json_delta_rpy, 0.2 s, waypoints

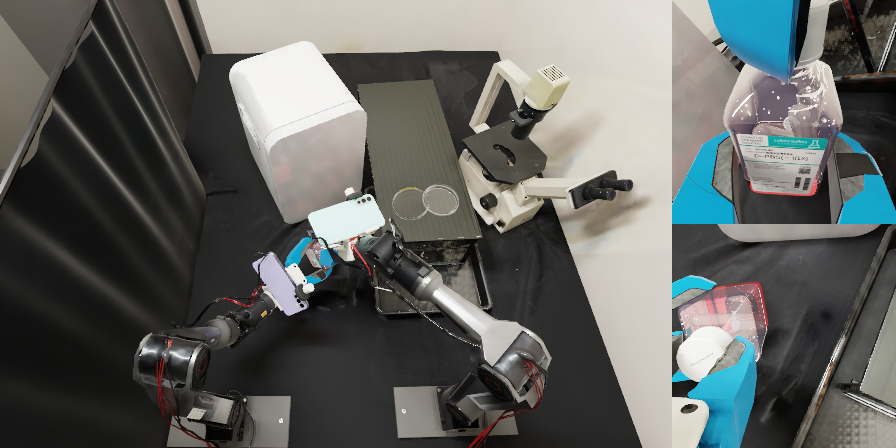R 342 3 181, 47 28 -84, 32 -94 -13, 40. L 371 41 107, 70 -64 -32, -69 -49 -54, 79. Camera -93 9 1052, 51 -1 -86, -4 -100 -1

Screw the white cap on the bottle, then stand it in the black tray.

{"right": {"position": {"x": -0.5, "y": 2.2, "z": 0.9}, "rotation": {"roll": 0.7, "pitch": 0.2, "yaw": -0.1}, "grip": 0.44}, "left": {"position": {"x": 1.2, "y": -0.7, "z": 3.3}, "rotation": {"roll": -1.2, "pitch": -0.9, "yaw": 0.2}, "grip": 0.28}}
